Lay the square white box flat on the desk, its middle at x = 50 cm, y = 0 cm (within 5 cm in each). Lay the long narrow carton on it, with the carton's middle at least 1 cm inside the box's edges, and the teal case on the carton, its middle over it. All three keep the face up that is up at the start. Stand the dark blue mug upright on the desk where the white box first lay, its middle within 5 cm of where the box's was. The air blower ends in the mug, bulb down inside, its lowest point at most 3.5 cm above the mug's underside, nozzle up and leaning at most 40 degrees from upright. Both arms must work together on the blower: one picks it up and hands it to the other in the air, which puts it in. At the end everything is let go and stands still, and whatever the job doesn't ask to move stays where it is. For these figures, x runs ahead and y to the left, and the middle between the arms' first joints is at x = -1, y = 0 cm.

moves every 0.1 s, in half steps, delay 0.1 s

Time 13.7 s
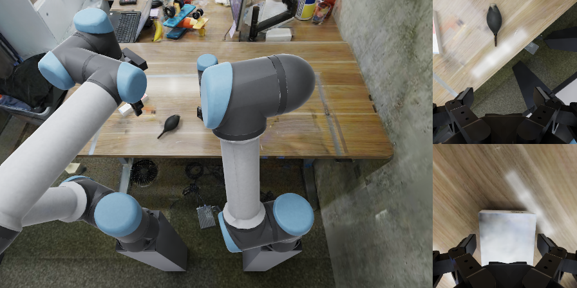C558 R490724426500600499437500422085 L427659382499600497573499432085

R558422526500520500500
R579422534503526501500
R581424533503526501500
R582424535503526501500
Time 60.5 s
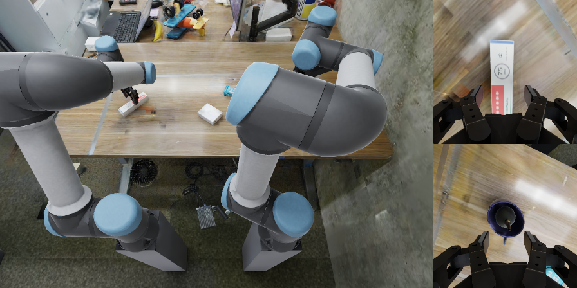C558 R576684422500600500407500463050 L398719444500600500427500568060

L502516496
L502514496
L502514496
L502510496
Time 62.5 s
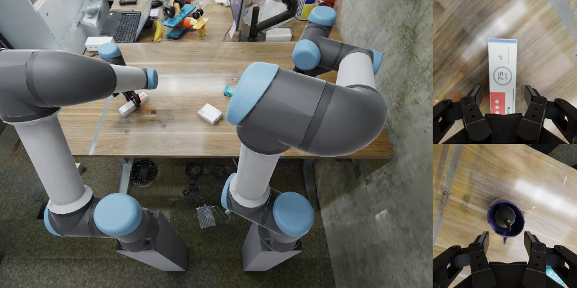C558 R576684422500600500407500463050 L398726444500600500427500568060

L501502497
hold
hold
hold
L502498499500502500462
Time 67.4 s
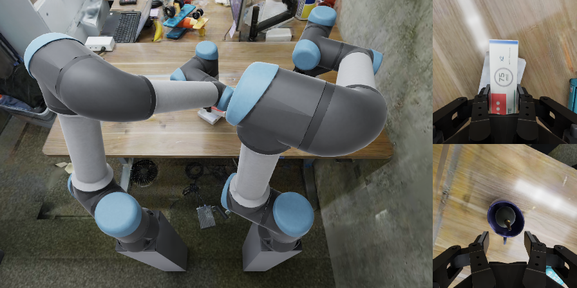C558 R576684422500600500407500463050 L490714427500600501543499590033

L501510497
L500508496
L501508497
L501508497
L501508497
L500508496
L500508496
L499506498
L499506498
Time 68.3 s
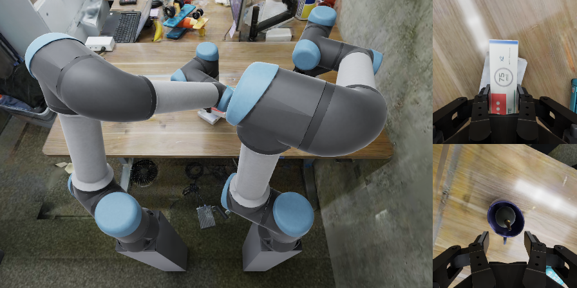C558 R576684422500600500407500463050 L490714426500600500543500590033

L501506497
L501506497
L499506498
L499506498
L499506498
L499506498
L499506498
L499504498
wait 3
L500504500
L499504498
L497506499
L497506499
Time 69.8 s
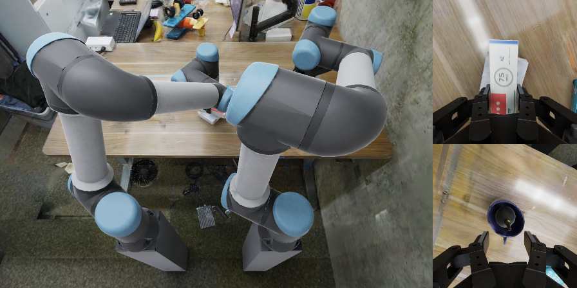C558 R576684422500600500407500463050 L490715426500600500543500590033

L497504499
L497504499
L496504500
L496504500
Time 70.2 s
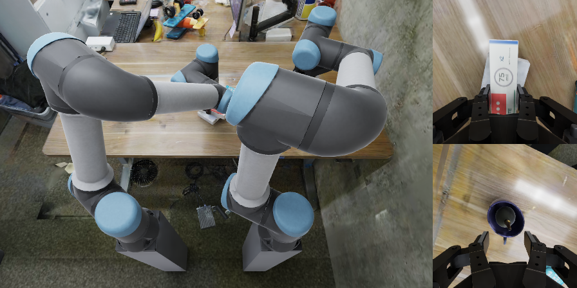C558 R576684422500600500407500463050 L489716426500600500543500590033

L496506500
L496506500
L496506500
L496502500
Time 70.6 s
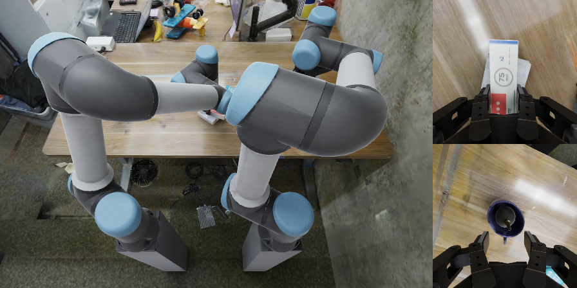C558 R576684422500600500407500463050 L489717426500600500543500590033

hold
hold
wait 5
L500498500500500500519
L500496500500500500519
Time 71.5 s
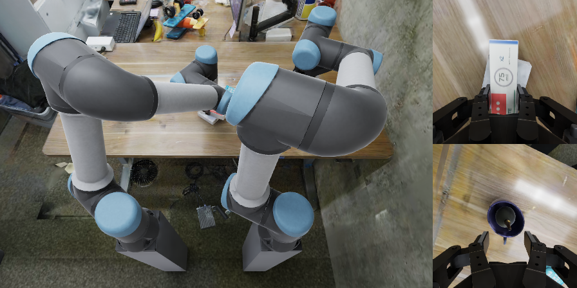C558 R576684422500600500407500463050 L488717426500600500543500590033

L500494500500500500519
L501492502500500500509
L496464500
L489438502
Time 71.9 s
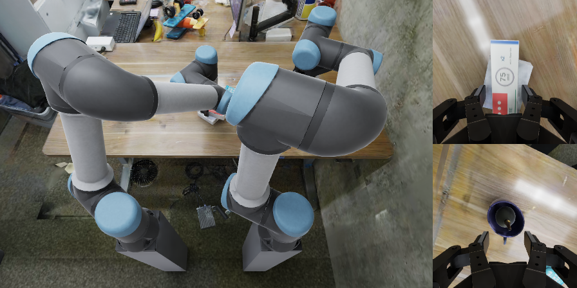C558 R576684422500600500407500463050 L488716425499600499543501590052

L454420497
L425420496
L402420492
L402422492
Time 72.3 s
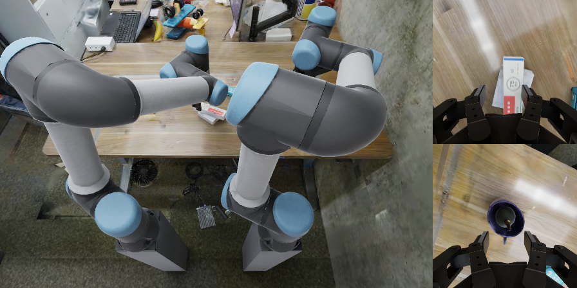C558 R576684422500600500407500463050 L476703425499600499543501590052

L400424490
L400424490
L400426490
L399426488
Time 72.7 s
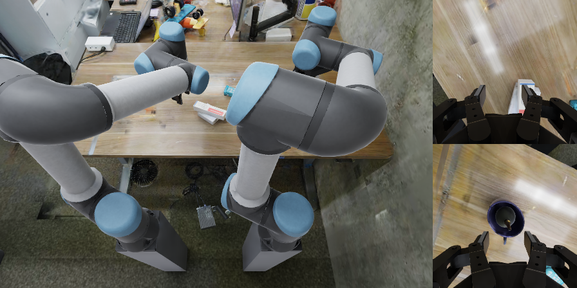C558 R576684422500600500407500463050 L458691423499600499543501590052

L402424489
L402422489
L419434493
L433444494
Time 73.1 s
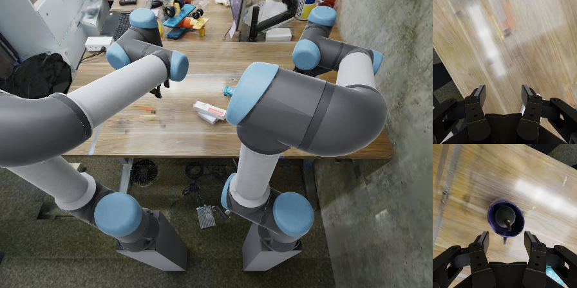C558 R576684422500600500407500463050 L440679421499600499543501590052

L466466497
L486480499
L501490502
L501490502
